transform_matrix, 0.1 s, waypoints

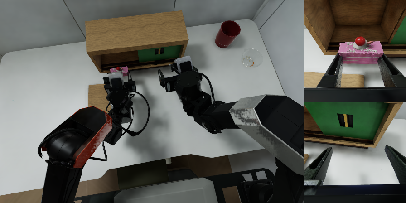R 454 -86 133, 89 12 -44, 16 -99 4, 95. L 477 111 92, 98 2 -18, 2 -100 -1, 55. Camera 178 25 685, 28 -3 -96, -12 -99 0
right matrix: 0.427 0.156 0.891 0.454 0.101 -0.987 0.124 -0.086 0.899 0.037 -0.437 0.133; gripper: 0.095
left matrix: 0.175 0.019 0.984 0.477 -0.006 -1.000 0.020 0.111 0.984 -0.010 -0.175 0.092; gripper: 0.055

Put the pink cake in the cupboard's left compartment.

right matrix: 0.423 0.152 0.893 0.454 0.097 -0.988 0.122 -0.086 0.901 0.035 -0.433 0.135
left matrix: 0.173 0.016 0.985 0.478 -0.001 -1.000 0.016 0.110 0.985 -0.004 -0.173 0.092; gripper: 0.050
